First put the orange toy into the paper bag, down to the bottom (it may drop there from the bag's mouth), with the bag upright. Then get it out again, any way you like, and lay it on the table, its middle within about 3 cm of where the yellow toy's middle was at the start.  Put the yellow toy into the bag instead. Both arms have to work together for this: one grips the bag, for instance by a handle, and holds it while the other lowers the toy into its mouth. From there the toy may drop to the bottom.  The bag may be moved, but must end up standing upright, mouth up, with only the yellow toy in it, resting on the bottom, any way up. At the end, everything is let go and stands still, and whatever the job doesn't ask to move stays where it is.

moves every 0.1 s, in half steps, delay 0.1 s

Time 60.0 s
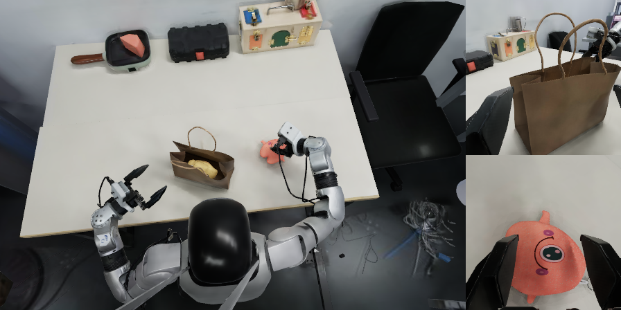C568 R532727354436564543556500583050e562698290 L443698314574494567567498426080e425713241

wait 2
R492522501498498500500
R484546502
R484552500496496502500
R492544501
R498538498
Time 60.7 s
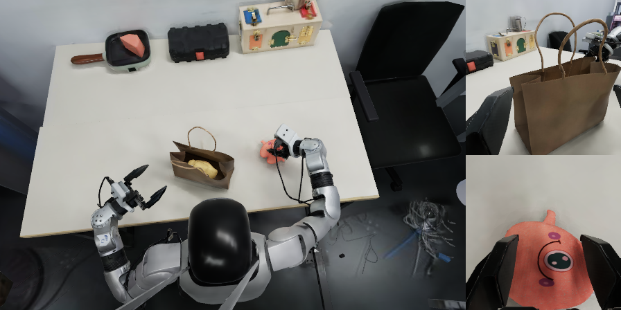C568 R530734354435564541555502584050e560701290 L443698314574494567567498426080e425713241

R498532498
R515522489
R530516477
R552508465
R562506458
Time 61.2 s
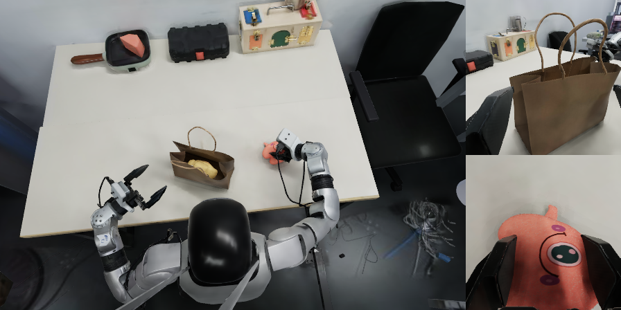C568 R534738352435564541554500584050e561702288 L443698314574494567567498426080e425713241

R546506464
R546504464
R556502461
R549502466
R547502468
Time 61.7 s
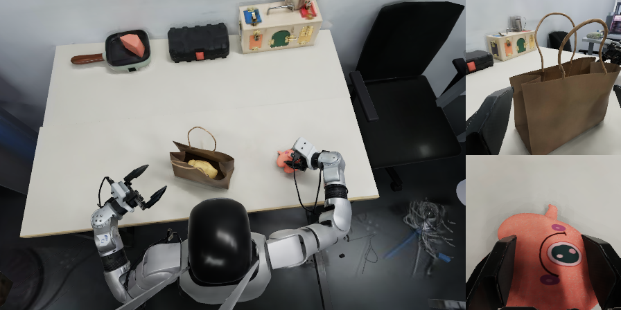C568 R546738344436565540553501585050e566700281 L443698314574494567567498426080e425713241

R547502468
R551502467
R532502479
R528502483
R526502482
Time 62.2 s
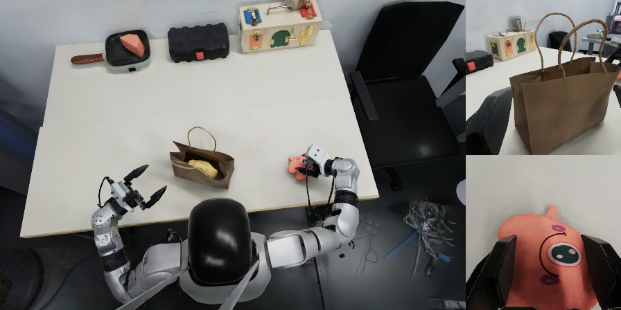C568 R554738339435565540553501585050e568699278 L443698314574494567567498426080e425713241

R530502479
R526502482
R522502484
R519502486
R517502486
